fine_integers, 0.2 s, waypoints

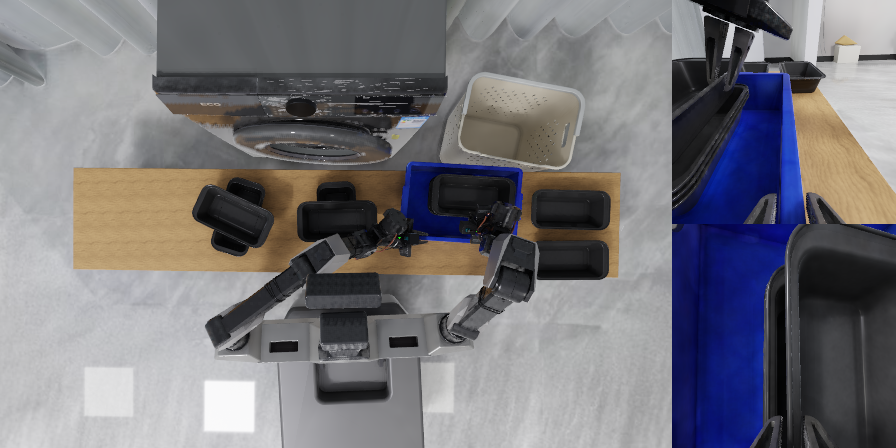R 291 -415 421, 36 3 -93, 93 -10 36, 8. L 227 -269 388, -9 -86 -50, -99 11 -1, 13. Camera 298 -15 1600, -1 2 -100, -4 -100 -2
29051,-41467,42094,21319,19426,4275,761,22670,-26931,38793,14750,-16552,8678,1275

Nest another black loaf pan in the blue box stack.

28572,-41164,39593,21429,19541,4131,0,22539,-26891,38604,14788,-16579,8616,0
